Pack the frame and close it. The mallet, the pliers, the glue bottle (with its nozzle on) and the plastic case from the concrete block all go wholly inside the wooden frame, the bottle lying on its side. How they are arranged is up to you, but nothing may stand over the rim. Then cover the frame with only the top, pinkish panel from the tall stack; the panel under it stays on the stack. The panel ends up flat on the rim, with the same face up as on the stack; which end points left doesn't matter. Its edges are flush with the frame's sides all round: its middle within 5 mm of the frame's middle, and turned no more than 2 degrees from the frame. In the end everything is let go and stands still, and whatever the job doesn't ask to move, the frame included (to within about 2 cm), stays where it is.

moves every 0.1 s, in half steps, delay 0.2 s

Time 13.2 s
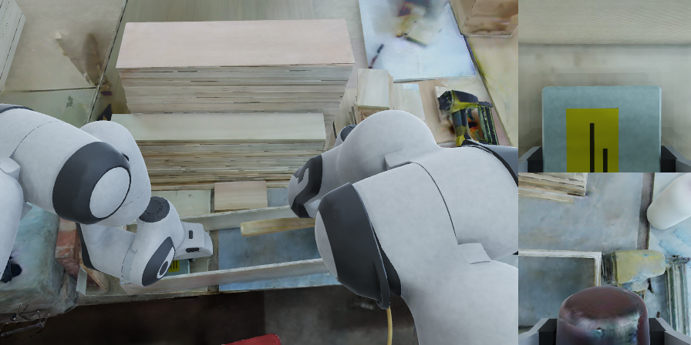C556 R553724373507600501599493515054e542588296 L446761352500600500599500513066e434607326

R494500501 L498508502500502500514
R498502502 L498504502500502500513
L498504502500500500513
L498504502
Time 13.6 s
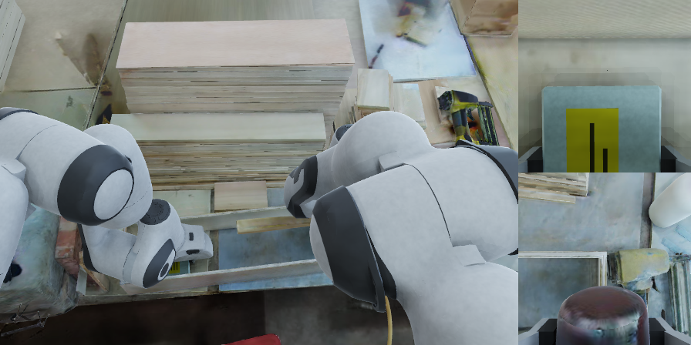C556 R551724373507600501599493513054e541588296 L446763352500600500599500512070e434610327

hold
hold
hold
hold
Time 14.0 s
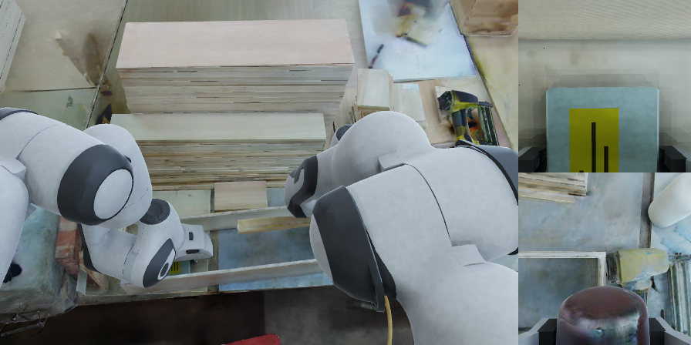C556 R551724373507600501599493513054e541588296 L446763352500600500599500513077e434610327

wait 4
L500470500
L500440500
L500438496
L499438494
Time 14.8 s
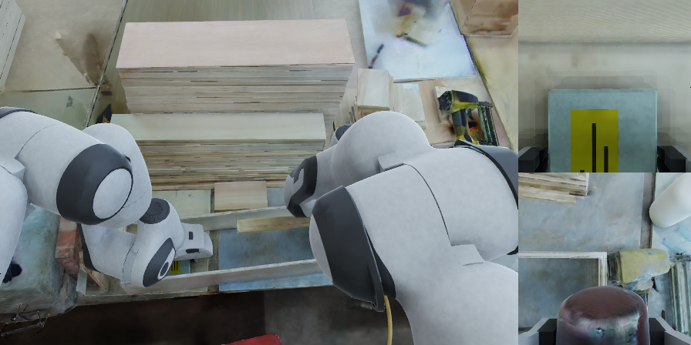C556 R551725373507600501599493513054e541588296 L446760353500600500599500513077e433608326

L498442496
L498432498
R488500499 L496426496
R476500496 L494430495
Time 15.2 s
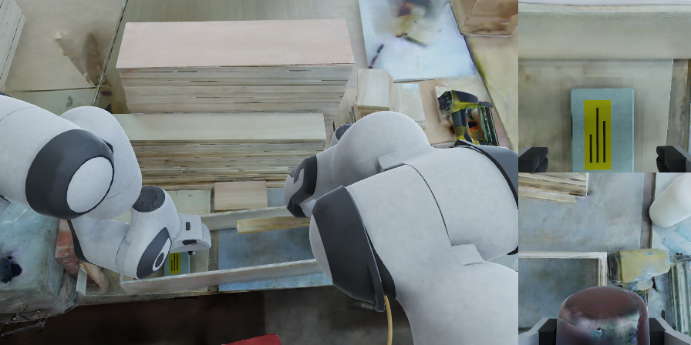C556 R551725373507600501599493513054e541588296 L446747353500600500599500513077e432595322

R470500495 L492434495
R456500494 L486430497500504502500
R442502492 L480432498502506504500
R437502492 L478436498502506504500
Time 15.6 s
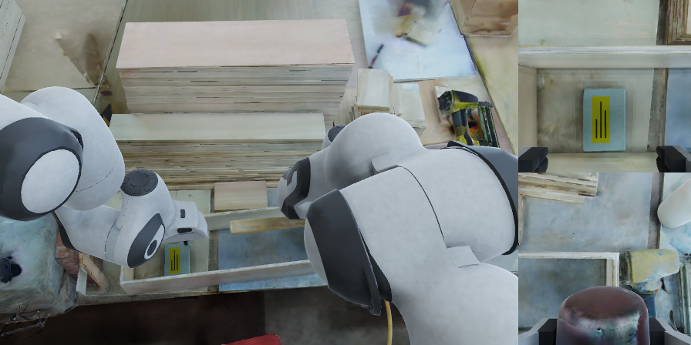C556 R546725373507600501599493513054e539589295 L445733353500600500599500512077e428582314

R435502492 L472440497502508504500
R438502492 L464442498501508506500
R437502492 L458444500501508506500
R431504491 L462442500503510506500
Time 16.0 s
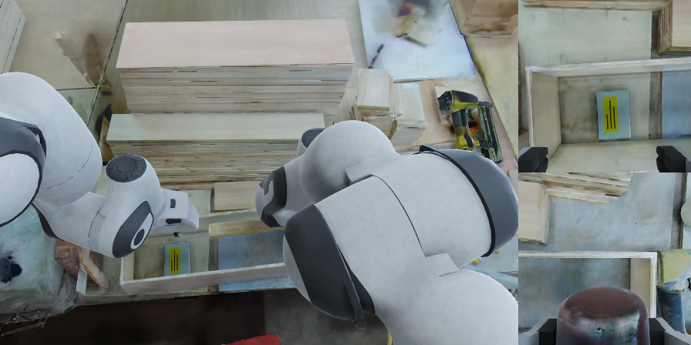C556 R533725371507600501599493513054e533589293 L440721353498600502600502507077e425572306

R433504491 L462444502503512506500
R434502494 L458444502503512508500
R434500494 L461442504503514508500
R433502491 L465440507505516509500
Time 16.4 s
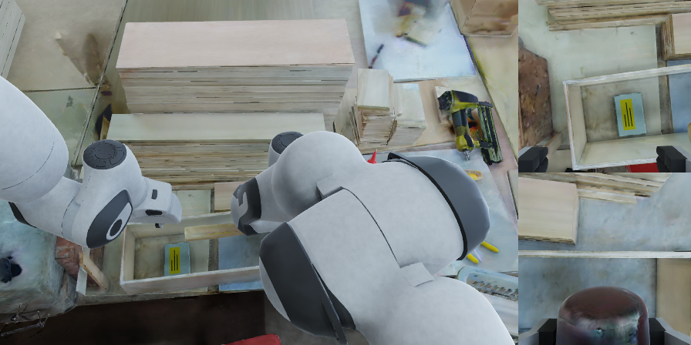C556 R519726369507600501599493513054e527591291 L432709355494600505600506499077e420563296

R435504492 L465442507505516509500
R433504491 L467442507505516511500
R432502493 L471440511505518513500
R432500493 L475440512505518513500
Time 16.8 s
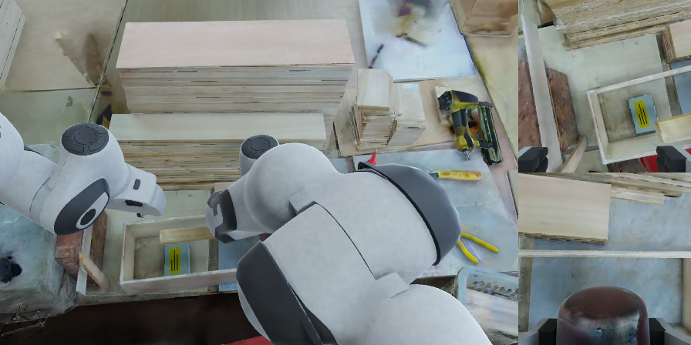C556 R505726367507600501599493513054e521593289 L424697357489599509598512488077e414557287

R436514494 L477438514507520513500
R440528494 L476440516507520513500
R446534495 L479444514507518511500
R464548496 L479444514507520511500
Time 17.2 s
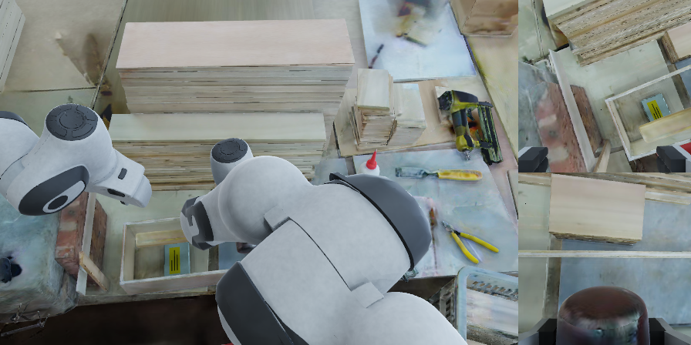C556 R491728366507600501599493513054e516596287 L419685361482597516594522474077e404552278

R482560498 L478444516507522513500
R494568501 L478444516507520513500
R496566504 L481448514505518511500
R494550503 L483456510505516509500
